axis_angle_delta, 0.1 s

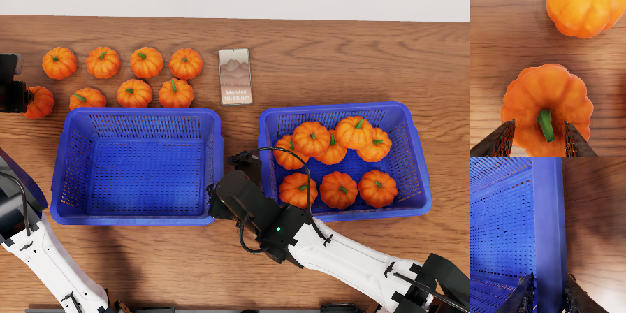R 267 65 94, 50 49 -71, 1 -82 -57, 17. L 492 516 74, 48 -4 -88, -5 -100 2, 35. Camera 46 35 896, 35 -1 -94, 1 -100 1

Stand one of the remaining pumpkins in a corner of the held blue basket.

right position: -0.1 0.0 0.4; rotation: 0.92 -0.39 0.01 0.5; gripper: 0.0
left position: 0.4 -0.5 -2.3; rotation: -0.54 0.18 0.82 5.4; gripper: 0.6
